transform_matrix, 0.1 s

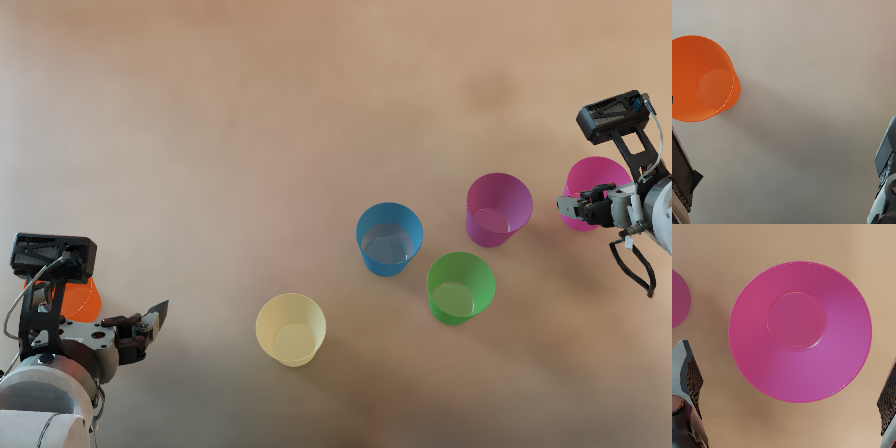R 525 -331 88, 55 10 -83, 17 -99 0, 104. L 463 239 165, 69 -17 -71, -24 -97 0, 104. Camera 191 50 994, 36 -7 -93, -18 -98 0
right matrix: 0.817 0.170 0.552 0.525 0.138 -0.985 0.099 -0.331 0.560 -0.005 -0.828 0.088; gripper: 0.104
left matrix: 0.685 -0.236 0.689 0.463 -0.166 -0.972 -0.167 0.239 0.709 0.000 -0.705 0.165; gripper: 0.104

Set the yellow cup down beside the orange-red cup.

right matrix: 0.787 0.170 0.594 0.514 0.135 -0.985 0.103 -0.333 0.602 -0.001 -0.798 0.143; gripper: 0.106
left matrix: 0.667 -0.320 0.672 0.447 -0.226 -0.947 -0.226 0.172 0.709 -0.001 -0.705 0.164; gripper: 0.106
